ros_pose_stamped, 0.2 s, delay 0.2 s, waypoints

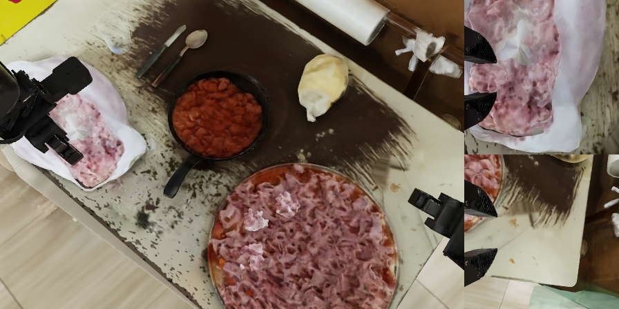R 577 -123 138, 44 15 -88, 10 -99 -11, 41. L 348 530 42, 9 -3 -100, -26 -96 1, 37. Camera 212 60 913, 32 19 -93, 52 -86 0
right_pose: {position: {x: 0.5771, y: -0.1226, z: 0.1381}, orientation: {x: -0.970, y: -0.036, z: -0.231, w: 0.067}}
right_gripper: {position: 0.0410}
left_pose: {position: {x: 0.3477, y: 0.5298, z: 0.0422}, orientation: {x: 0.990, y: -0.133, z: 0.048, w: 0.010}}
left_gripper: {position: 0.0374}

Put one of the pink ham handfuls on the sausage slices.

right_pose: {position: {x: 0.5762, y: -0.1226, z: 0.1379}, orientation: {x: -0.970, y: -0.030, z: -0.233, w: 0.066}}
right_gripper: {position: 0.0425}
left_pose: {position: {x: 0.4252, y: 0.4598, z: 0.0822}, orientation: {x: 0.989, y: -0.137, z: 0.059, w: 0.008}}
left_gripper: {position: 0.0000}
